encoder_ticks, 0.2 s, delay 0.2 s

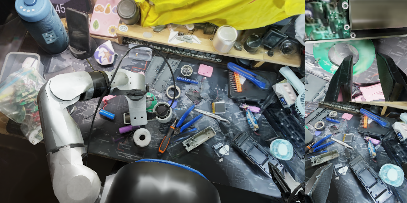R joints 29 -37 -70 -47 35 67 69, 160 -276 203, 74 35 -57, 39 -92 -6, 82. L joints -85 49 -108 7 12 -16 -52, 265 117 12, 0 0 -100, -33 94 0, 25. Camera 86 26 737, 26 6 -96, 23 -97 0
2375,1625,1248,1518,2447,2813,2827,82,1083,2609,820,2126,2185,1868,1461,25

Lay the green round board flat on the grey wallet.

2375,1625,1248,1518,2447,2813,2827,82,1078,2637,817,2129,2186,1842,1466,0
